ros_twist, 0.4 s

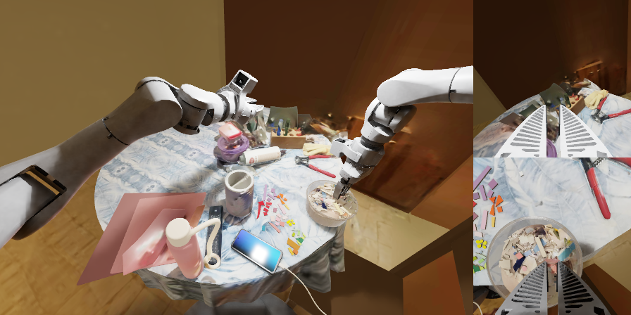R 490 -358 83, 1 0 -100, 50 -87 0, 17. L 679 -52 344, 79 -50 -36, -60 -73 -32, 23. Base. Camera 57 24 647, 75 -1 -66, -1 -100 1

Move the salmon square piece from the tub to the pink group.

right_twist: {linear: {x: 0.003, y: -0.003, z: 0.016}, angular: {x: -0.01, y: 0.00, z: 0.00}}
right_gripper: {position: 0.013}
left_twist: {linear: {x: 0.000, y: 0.000, z: 0.000}, angular: {x: 0.00, y: 0.00, z: 0.00}}
left_gripper: {position: 0.024}
cmd_vel: {linear: {x: 0.000, y: 0.000}, angular: {z: 0.000}}
